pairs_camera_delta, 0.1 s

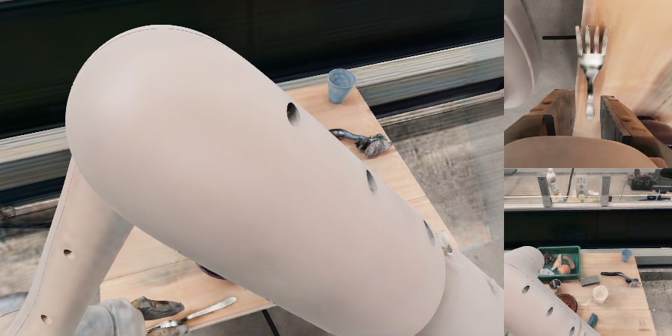R -140 293 642, 52 29 81, -38 -76 52, 27. Camera 736, 0 -56 -83

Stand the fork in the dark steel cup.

position x=+4 y=+1 z=+10 rotation rx=+0.1 ry=+0.2 rz=+0.2 grip=+1
